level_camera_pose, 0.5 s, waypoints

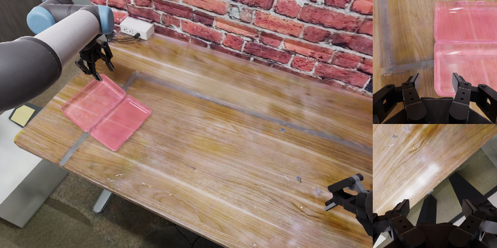R 280 491 112, -7 100 1, 37 3 -93, 85. L -301 704 718, 36 90 -25, -57 0 -82, 53. Camera 793, 0 82 57, 100 0 0
R570623278493600501537503407085 L425676430536590475443500418053

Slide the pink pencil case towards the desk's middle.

R564632295476597505519509402085 L428682428536590475443500418000
